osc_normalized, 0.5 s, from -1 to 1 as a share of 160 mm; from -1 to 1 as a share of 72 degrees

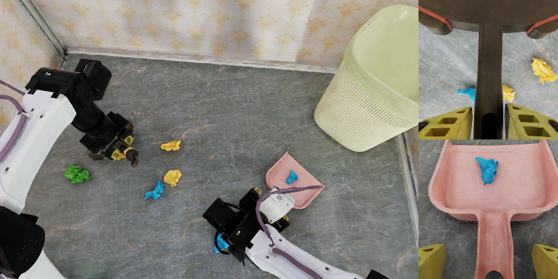R 275 -150 32, 58 -45 -68, -65 -76 -5, 67. L 360 234 128, -7 -21 -97, 84 -54 6, 23. Camera 142 -1 757, 39 4 -92, 9 -100 0

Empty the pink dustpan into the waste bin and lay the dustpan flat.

[-0.001, 0.004, -0.034, 0.002, 0.002, 0.003, -0.46, -0.156, -0.290, 0.036, -0.028, 0.017, 0.009, 1.00]
